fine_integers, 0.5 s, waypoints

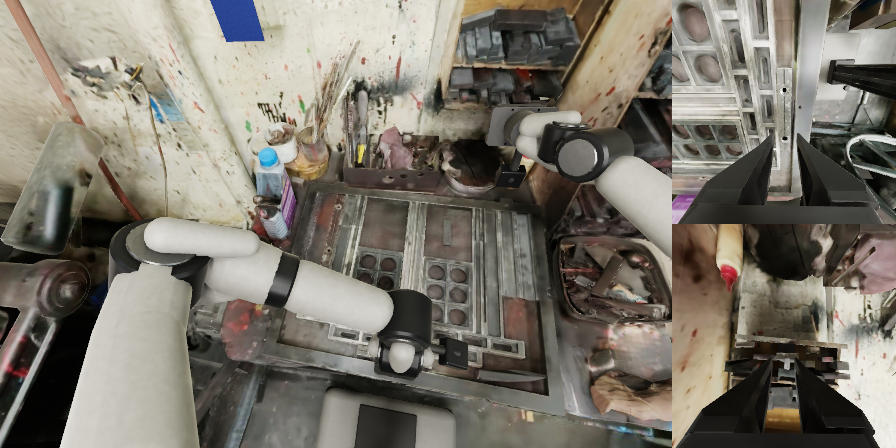R 667 -150 250, 85 2 -53, -3 100 -1, 27. L 235 19 71, 1 0 -100, -100 2 -1, 28. Camera 123 43 735, 48 17 -86, 17 -98 -10
66736,-14969,25007,-428,21285,75,2670,23491,1935,7137,-21934,22389,-3,2757

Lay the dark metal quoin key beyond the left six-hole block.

70279,-14172,25605,-449,21865,246,2796,23491,1939,7137,-21935,22388,-3,2711
